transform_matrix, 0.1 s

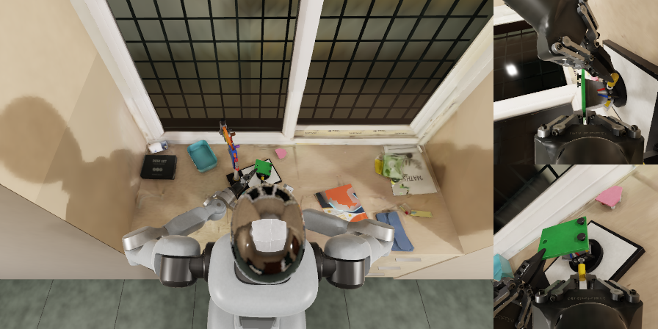R 493 -30 41, 77 28 -58, -14 -80 -58, 11. L 528 4 93, 76 -64 -13, 4 25 -97, 6. Camera -151 26 1309, 50 2 -86, 0 -100 -2
right matrix: 0.622 -0.143 0.770 0.493 -0.526 -0.804 0.276 -0.030 0.580 -0.577 -0.575 0.041; gripper: 0.011
left matrix: -0.651 0.041 0.758 0.528 -0.727 0.253 -0.638 0.004 -0.219 -0.966 -0.135 0.093; gripper: 0.006

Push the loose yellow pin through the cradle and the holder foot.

right matrix: 0.620 -0.143 0.771 0.496 -0.527 -0.804 0.275 -0.030 0.581 -0.578 -0.574 0.042; gripper: 0.000
left matrix: -0.651 0.042 0.758 0.528 -0.727 0.253 -0.638 0.004 -0.218 -0.967 -0.134 0.093; gripper: 0.000
